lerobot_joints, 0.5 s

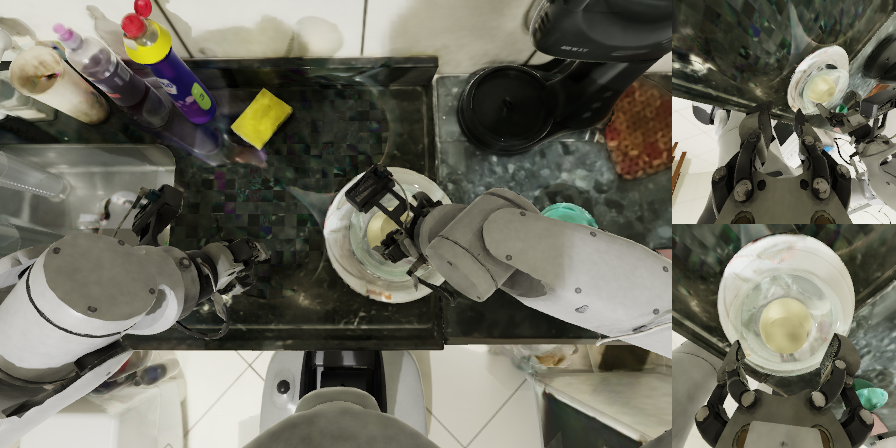R joints 35 -47 -17 -114 20 24 67, 387 -92 266, 21 22 -95, 71 -71 -1, 110. L joints 96 44 -129 -124 -133 57 -3, 326 129 371, 22 -29 -93, 58 -73 37, 26. Camera 294 0 857, 17 3 -99, 1 -100 -3
{"right_j1.pos": 35.5, "right_j2.pos": -47.0, "right_j3.pos": -16.7, "right_j4.pos": -114.4, "right_j5.pos": 20.0, "right_j6.pos": 23.8, "right_j7.pos": 67.2, "right_grip.pos": 91, "left_j1.pos": 95.6, "left_j2.pos": 43.7, "left_j3.pos": -129.4, "left_j4.pos": -124.4, "left_j5.pos": -132.6, "left_j6.pos": 56.7, "left_j7.pos": -2.9, "left_grip.pos": 22}

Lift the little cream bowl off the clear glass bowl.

{"right_j1.pos": 32.6, "right_j2.pos": -46.7, "right_j3.pos": -18.8, "right_j4.pos": -115.7, "right_j5.pos": 17.9, "right_j6.pos": 24.6, "right_j7.pos": 63.9, "right_grip.pos": 91, "left_j1.pos": 95.6, "left_j2.pos": 43.7, "left_j3.pos": -129.4, "left_j4.pos": -124.4, "left_j5.pos": -132.6, "left_j6.pos": 56.7, "left_j7.pos": -2.9, "left_grip.pos": 24}
